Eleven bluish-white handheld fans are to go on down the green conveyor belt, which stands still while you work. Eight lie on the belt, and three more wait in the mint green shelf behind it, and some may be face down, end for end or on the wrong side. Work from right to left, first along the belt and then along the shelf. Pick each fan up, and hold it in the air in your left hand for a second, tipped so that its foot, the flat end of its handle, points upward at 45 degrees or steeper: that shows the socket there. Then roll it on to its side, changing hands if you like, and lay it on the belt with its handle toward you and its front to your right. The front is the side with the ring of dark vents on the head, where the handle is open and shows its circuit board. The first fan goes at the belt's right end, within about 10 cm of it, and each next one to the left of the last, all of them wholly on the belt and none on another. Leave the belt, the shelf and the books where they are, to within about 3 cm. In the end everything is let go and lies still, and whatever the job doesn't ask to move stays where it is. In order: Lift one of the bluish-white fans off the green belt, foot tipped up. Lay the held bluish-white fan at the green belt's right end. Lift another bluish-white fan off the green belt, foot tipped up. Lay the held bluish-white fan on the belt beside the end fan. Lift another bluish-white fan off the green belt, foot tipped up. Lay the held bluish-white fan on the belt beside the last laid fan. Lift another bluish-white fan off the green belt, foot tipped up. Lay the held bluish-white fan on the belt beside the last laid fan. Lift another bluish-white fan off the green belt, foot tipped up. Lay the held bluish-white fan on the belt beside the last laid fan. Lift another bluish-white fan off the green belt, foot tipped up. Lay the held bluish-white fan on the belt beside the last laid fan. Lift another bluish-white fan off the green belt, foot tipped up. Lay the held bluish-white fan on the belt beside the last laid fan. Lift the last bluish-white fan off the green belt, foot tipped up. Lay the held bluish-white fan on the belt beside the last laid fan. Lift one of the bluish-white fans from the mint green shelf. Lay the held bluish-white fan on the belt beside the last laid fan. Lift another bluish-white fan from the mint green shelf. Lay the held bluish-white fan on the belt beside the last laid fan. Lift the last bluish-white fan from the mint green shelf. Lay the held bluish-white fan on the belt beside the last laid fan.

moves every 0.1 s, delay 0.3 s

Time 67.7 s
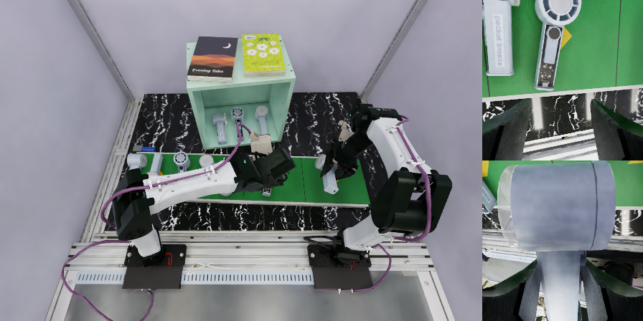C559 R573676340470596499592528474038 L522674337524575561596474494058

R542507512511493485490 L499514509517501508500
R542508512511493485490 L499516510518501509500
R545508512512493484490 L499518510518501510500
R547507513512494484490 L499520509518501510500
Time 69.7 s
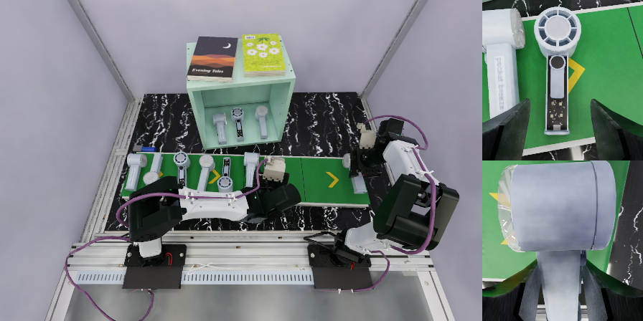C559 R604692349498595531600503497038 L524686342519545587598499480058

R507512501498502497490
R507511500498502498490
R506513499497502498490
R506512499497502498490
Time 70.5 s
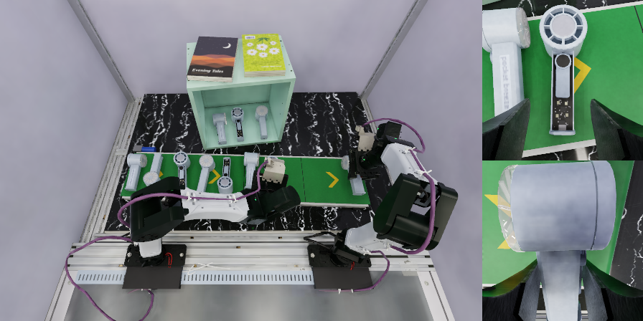C559 R604694349498595531600502497038 L523687342517544588598501481058

R507509501498502497490
R506507501498502498490
R505504501
R503501501
R502499501
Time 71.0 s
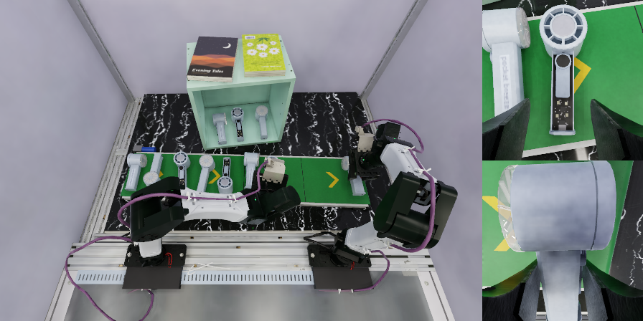C559 R605696349500595530600501497038 L523687342517544588598501481058

hold
hold
hold
L504505501500500498500
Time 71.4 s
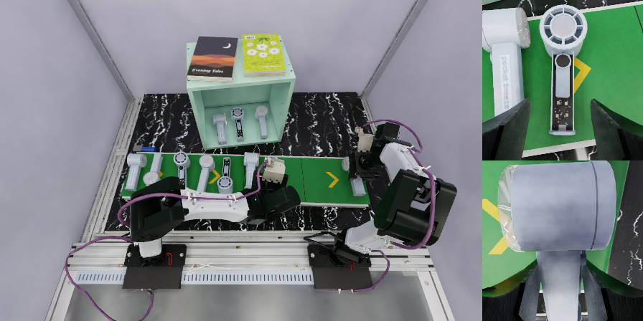C559 R606697349501596529600500496038 L523687342517544588598501481058

L507510502500500496500
R500503501 L507521502500500496500
R500508501501501500490 L506529502500500496500
R500511501 L502531501
R500514501502502500490 L502528500500500498500
R500514500 L502519500
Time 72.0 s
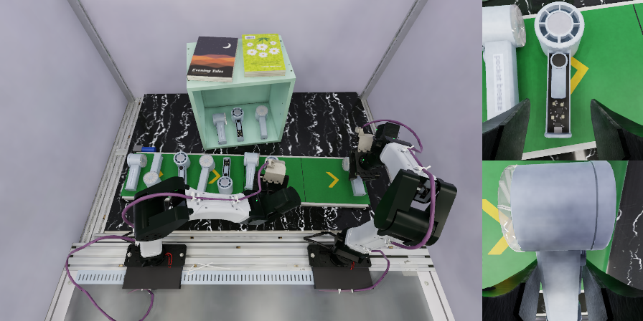C559 R606697349501596529600500496038 L524691342517544588598501481058

R500512501 L503513501500500497500
R500508501 L502511500
R500505501 L501510500
R499503500500500500521 L499509500499500499460
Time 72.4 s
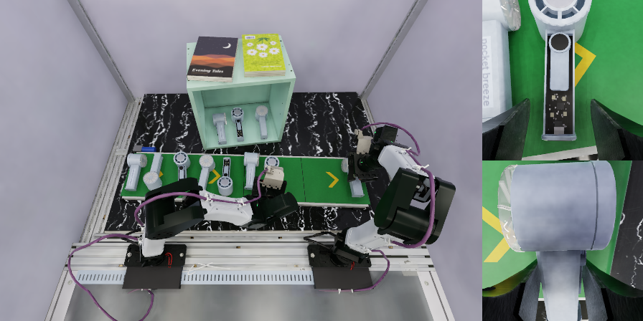C559 R606700349502595530600500495038 L524699342517544588598502481058

R499502500500500500521 L498507499499500500460
R499503499500500500521 L499504499499500500460
R499503498 L498504499499500500471
R498503498 L498504500499500500471
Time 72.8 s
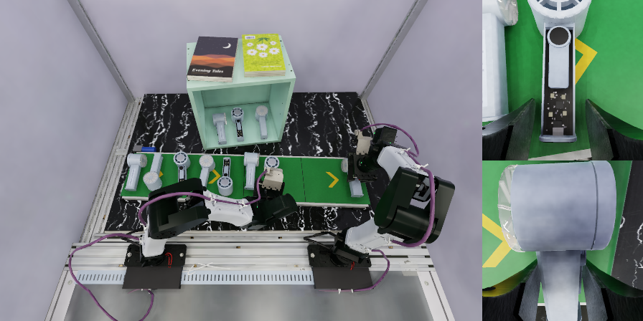C559 R606701350502595531600500494046 L524702342517544588598502480038

R498503497 L498504500499500500471
R495492490495501502500 L494495498498500503490
R492482483492502504500 L489485497497501507490
R485462481492505506500 L487464496497502510490
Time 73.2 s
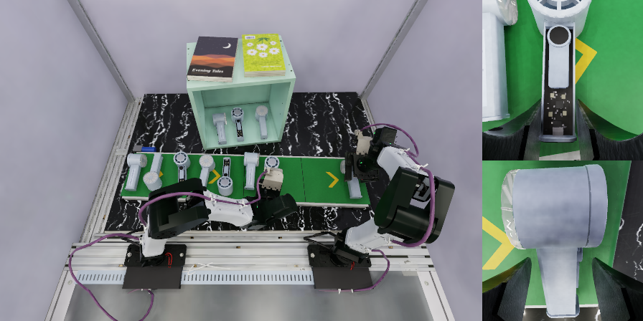C559 R606702350502595532600500494058 L524702342517544588598502480030

R481441485494507506500 L487442495497503511490
R471440489496510507505 L489434496498506511490
R460450488495511509505 L495431499500508509490
R450466483492511512500 L495438499501509509490
